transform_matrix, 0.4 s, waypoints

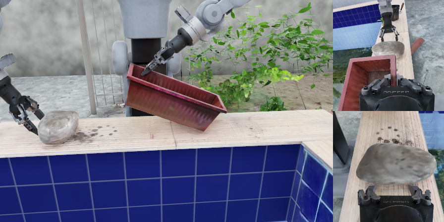R 322 -346 24, -1 55 -84, 100 0 -1, 78. L 260 -13 184, 18 -78 -59, -98 -9 -18, 14. Camera 1175 -8 420, -92 7 -38, 8 100 -1
right matrix: 0.004 1.000 -0.005 0.322 0.835 0.000 0.550 -0.346 0.550 -0.007 -0.835 0.024; gripper: 0.078
left matrix: -0.086 -0.980 0.178 0.260 -0.613 -0.089 -0.785 -0.013 0.785 -0.176 -0.594 0.184; gripper: 0.014

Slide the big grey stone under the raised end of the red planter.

right matrix: -0.023 1.000 -0.014 0.320 0.821 0.027 0.571 -0.289 0.571 0.001 -0.821 0.028; gripper: 0.077
left matrix: -0.076 -0.981 0.176 0.260 -0.621 -0.092 -0.779 0.009 0.780 -0.169 -0.602 0.181; gripper: 0.000
